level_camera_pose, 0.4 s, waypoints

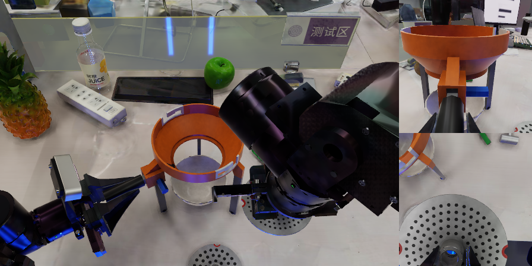R 104 386 218, 5 93 37, 100 -6 3, 20. L -114 477 290, 88 -4 48, 48 1 -88, 20. Camera 604, 0 76 65, 100 0 0
R526596304505593537600494503020 L471619323588496548548501412020

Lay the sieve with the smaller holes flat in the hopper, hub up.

R517590315501592540596488524000 L471619323588496548548501412000
